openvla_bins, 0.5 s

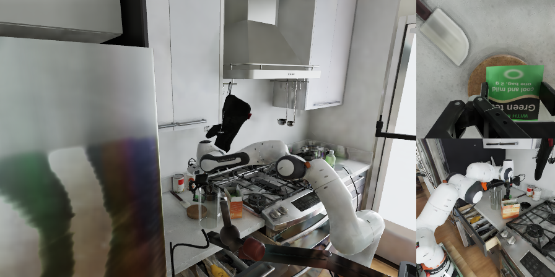R -48 345 1413, -10 95 29, 98 15 -15, 64. Camera 782, 0 -97 -25

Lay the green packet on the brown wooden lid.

124 157 123 118 114 121 67
